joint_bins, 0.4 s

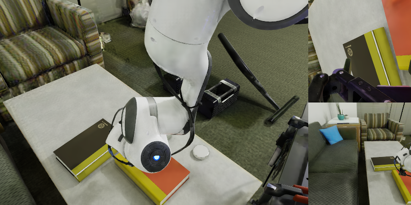R joints 18 72 -3 -91 -123 144 77, 636 90 117, 66 -35 -66, -55 38 -75, 89. Camera 236 446 756, 45 -60 -66, -80 -60 0

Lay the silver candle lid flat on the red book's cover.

106 114 129 109 147 155 132 253
